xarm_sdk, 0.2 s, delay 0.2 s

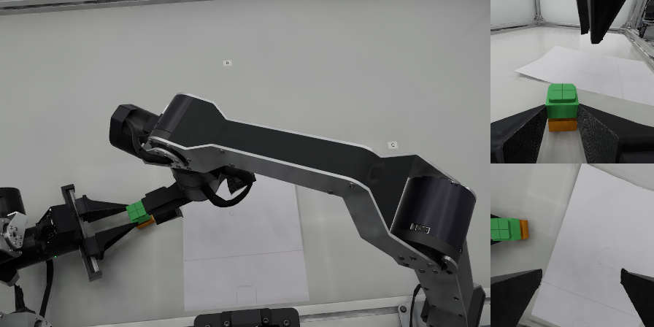R 211 52 92, 0 0 -100, 34 -94 0, 87. L 212 190 35, 32 -88 -34, -94 -34 0, 32. Camera 12 6 704, 39 -4 -92, -9 -100 0
right.set_servo_cartesian([211.1, 52.5, 92.1, 179.7, -0.2, 20.2])
right.set_gripper_position(841)
left.set_servo_cartesian([211.6, 189.9, 35.5, -179.3, -70.1, -70.6])
left.set_gripper_position(306)

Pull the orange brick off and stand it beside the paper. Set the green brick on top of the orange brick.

right.set_servo_cartesian([211.0, 52.5, 92.2, 179.7, -0.2, 20.2])
right.set_gripper_position(850)
left.set_servo_cartesian([210.3, 189.1, 32.1, -179.4, -70.3, -70.4])
left.set_gripper_position(0)
